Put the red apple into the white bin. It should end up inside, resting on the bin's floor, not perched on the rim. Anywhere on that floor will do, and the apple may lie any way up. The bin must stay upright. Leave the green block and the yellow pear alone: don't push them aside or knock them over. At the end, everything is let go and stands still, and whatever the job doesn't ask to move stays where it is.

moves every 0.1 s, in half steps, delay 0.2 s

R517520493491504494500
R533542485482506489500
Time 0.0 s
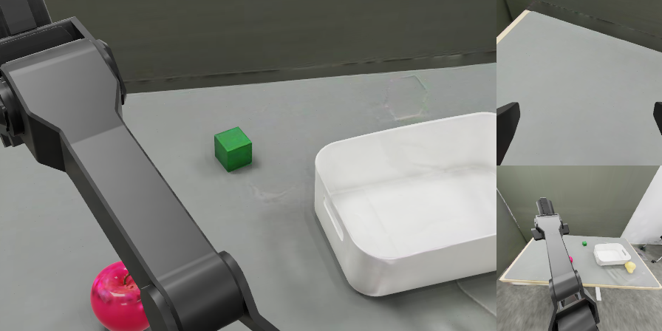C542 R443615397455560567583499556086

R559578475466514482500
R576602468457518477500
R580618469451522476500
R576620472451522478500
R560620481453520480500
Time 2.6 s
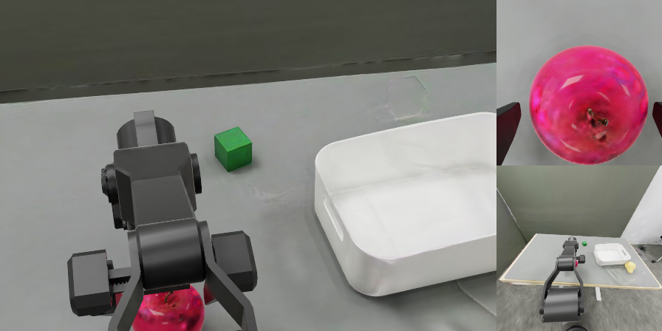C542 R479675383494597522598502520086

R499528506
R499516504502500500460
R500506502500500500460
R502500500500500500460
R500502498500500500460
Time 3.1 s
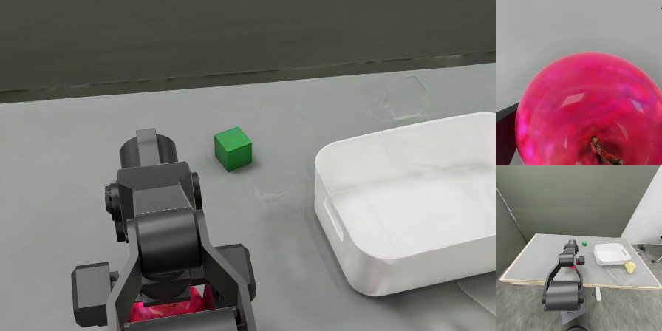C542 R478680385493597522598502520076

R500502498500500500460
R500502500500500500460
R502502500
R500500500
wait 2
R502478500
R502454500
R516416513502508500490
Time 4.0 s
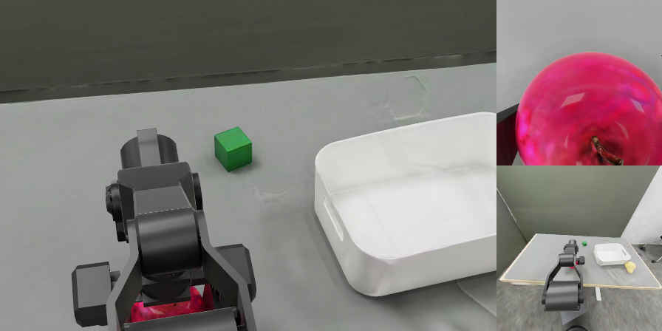C542 R478679385493597522598503520075

R531396519500514500490
R559398536502526500490
R578414545504534501490
R594436554504538499490
R600448557506536499490
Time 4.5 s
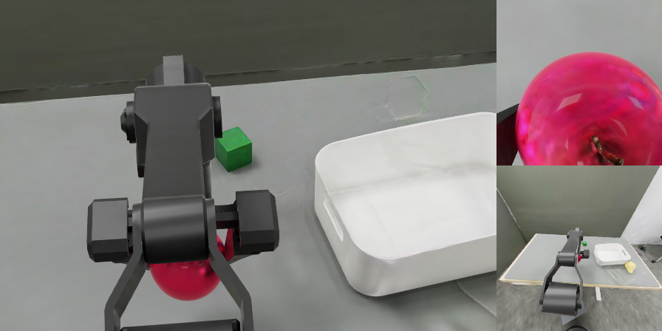C542 R489657391497597523600502504075

R606464560506534499490
R609472563506532499490
R609482563506530499490
R609486563508528499490
R609490563507524497490
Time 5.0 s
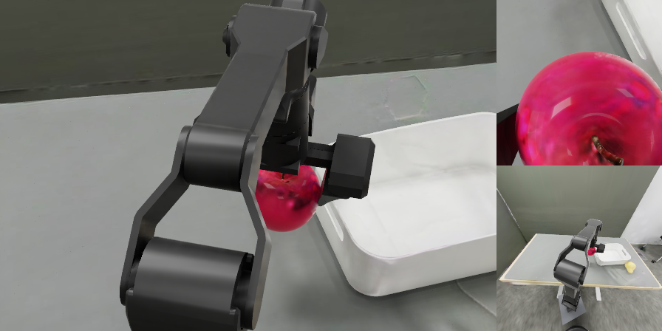C542 R516649406505596527597502474075

R609492563507522497490
R609496563507520497490
R609500563506518499490
R600508557504516499490
R591512553502514498490
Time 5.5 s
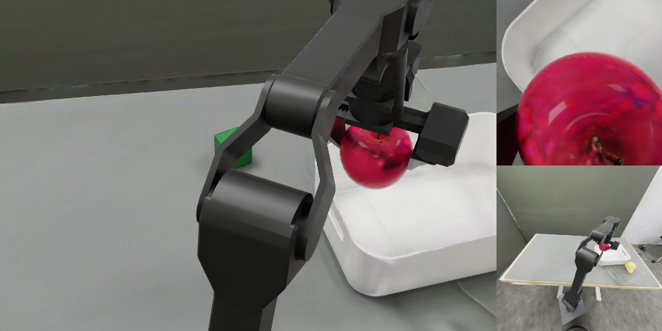C542 R543650421513595529590502456075

R561516538500508498490
R539516523500504498490
R516508511
R503498505
R498494500
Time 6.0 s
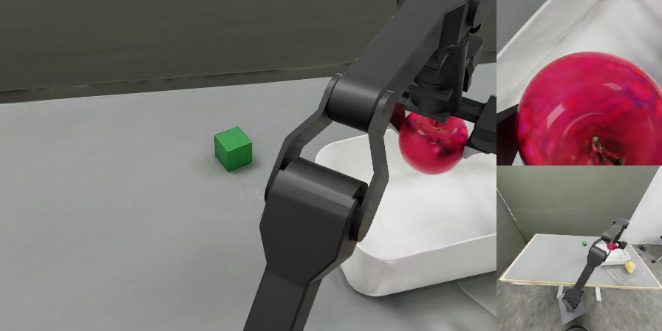C542 R557655430515595528586502450075

R500496500
R498494502
R500494502
hold
hold
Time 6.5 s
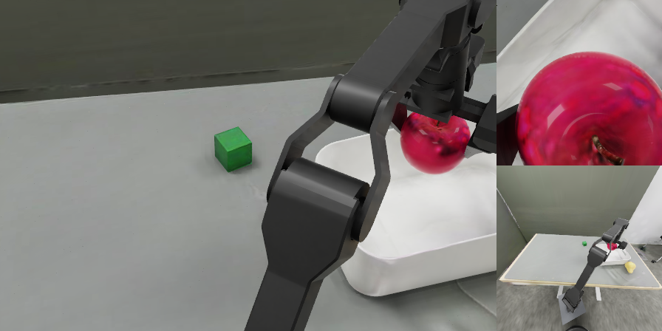C542 R557654430515595529586502450075

R501524496498500502490
R501548494495502503490
R501580494489502508490
R499596496484502512490
R498584498489500508490
R500562498
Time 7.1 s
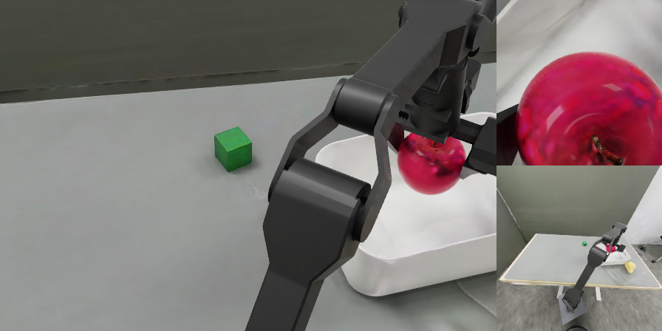C542 R557667428511597522586502449075

R500540500
R498530502
R500514502
hold
hold
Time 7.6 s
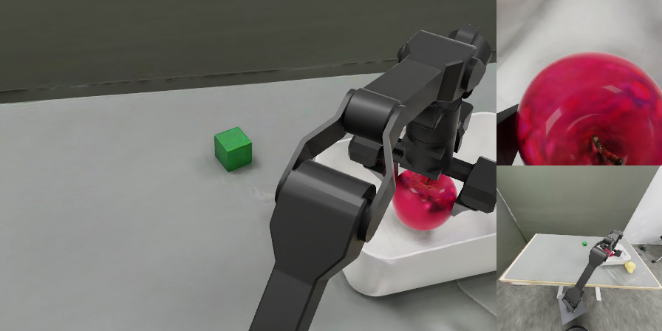C542 R557678428510597520586502449075

hold
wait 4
R500500500500500502514
R500500500500500500512
R500500500500500500511
hold
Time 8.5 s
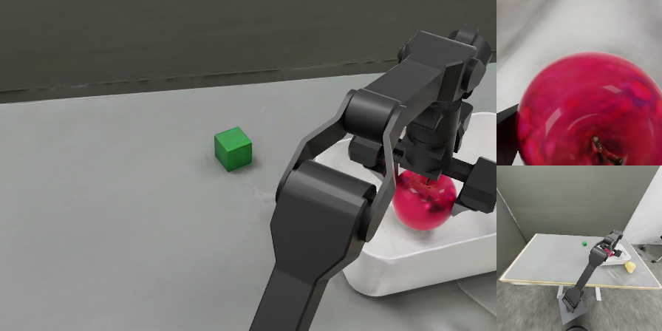C542 R557678428509598520586502449086

hold
hold
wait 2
R499480496
R493462491
R494428489505500497500
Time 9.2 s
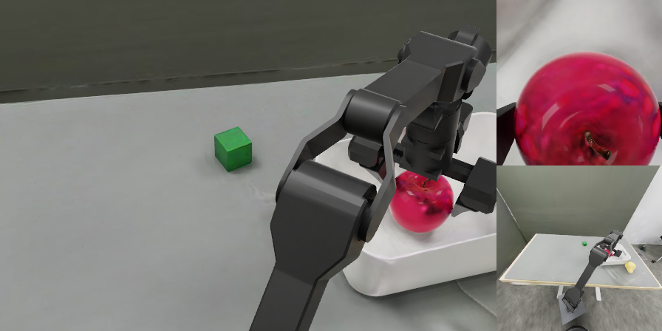C542 R557677428509598520586502449085

R492408487509500495500
R494404489509500495500
R493410491507500495500
R497436493
R498456498
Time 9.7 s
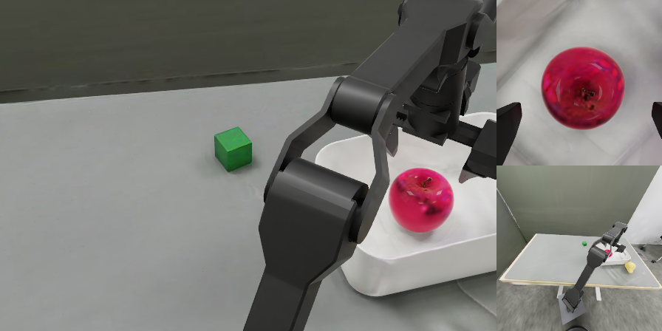C542 R556656425512596525586502449085

R500480500
R500494500
hold
hold
hold
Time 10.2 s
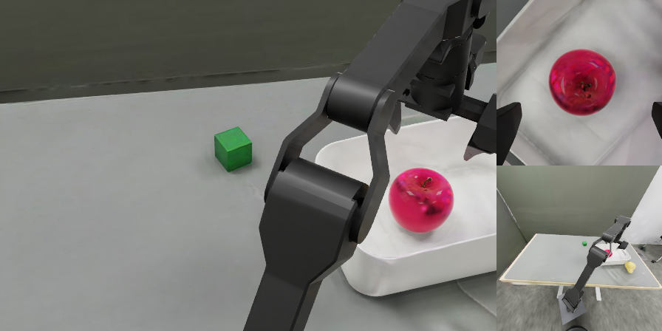C542 R555651425512596525586502449085

hold
hold
hold
hold
hold
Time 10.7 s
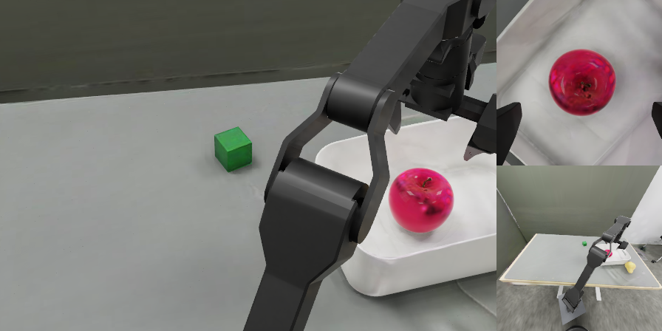C542 R555651425513596525586502449085

hold
hold
hold
hold
hold
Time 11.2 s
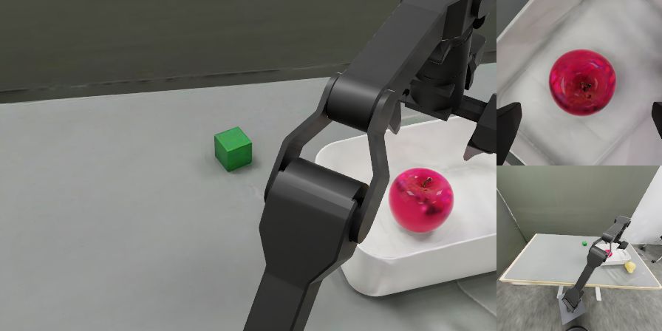C542 R555651425513596525586502449085

done
